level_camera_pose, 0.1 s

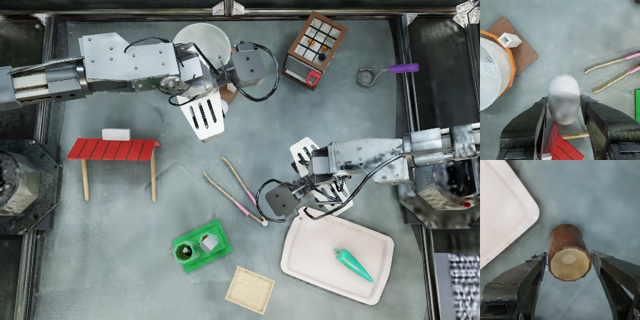R 165 784 122, -1 100 -2, -53 1 85, 45. L -44 666 238, 22 97 7, 32 0 -95, 35. Camera 845, 2 98 21, 100 -2 0
R541696280499600498447501585045 L489667309522597507532500405035

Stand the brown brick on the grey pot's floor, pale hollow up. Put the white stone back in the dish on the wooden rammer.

R539684281496600498449499586035 L490651305525597506526500404024
